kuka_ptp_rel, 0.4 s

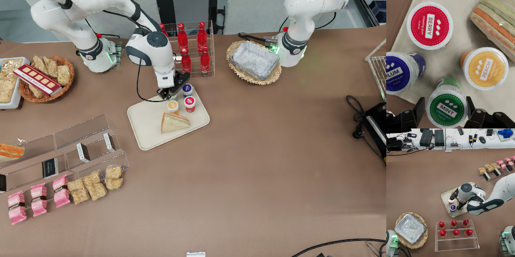R joints 25 14 31 -139 -15 151 19, 259 413 71, 0 0 -100, 76 -65 0, 64. Camera 818 540 949, -38 -3 -92, 4 100 -4

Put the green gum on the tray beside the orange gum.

PTP_REL {A1 -2.27, A2 -6.47, A3 3.35, A4 -0.08, A5 7.27, A6 -5.08, A7 -5.04}
GRIP(64.6)
